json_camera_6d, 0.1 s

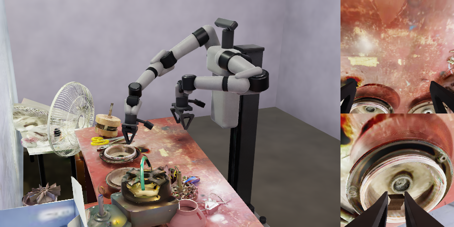R -196 134 1791, -9 98 16, -7 16 -98, 20. L 54 49 1745, 1 95 32, 35 30 -89, 89. Camera 821, 0 -94 -34
{"right": {"position": [-0.196, 0.134, 1.791], "rotation": [0.993, 0.104, -0.059, -0.075, 0.156, -0.985], "gripper": 0.020}, "left": {"position": [0.054, 0.049, 1.745], "rotation": [0.936, -0.122, 0.331, 0.353, 0.295, -0.888], "gripper": 0.089}}

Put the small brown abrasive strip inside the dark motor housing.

{"right": {"position": [-0.197, 0.140, 1.785], "rotation": [0.986, 0.121, -0.115, -0.132, 0.146, -0.980], "gripper": 0.016}, "left": {"position": [0.054, 0.049, 1.745], "rotation": [0.936, -0.122, 0.331, 0.353, 0.295, -0.888], "gripper": 0.089}}
